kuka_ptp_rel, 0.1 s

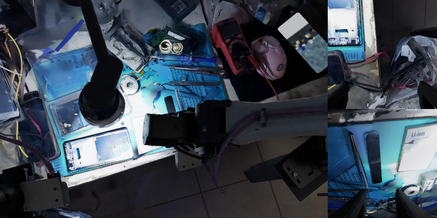R joints 52 99 65 -44 17 -107, 252 -63 83, 35 -1 -94, 36 92 13, 31. L joints -2 97 77 -74 13 111, 283 261 134, -9 -23 -97, -92 38 -1, 71. Camera 141 52 875, 19 -14 -97, -58 -82 0

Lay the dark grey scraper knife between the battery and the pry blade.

R: PTP_REL {A1 -1.94, A2 -1.63, A3 -1.07, A4 0.37, A5 -1.22, A6 0.56}
R: GRIP(30.7)
L: GRIP(70.3)
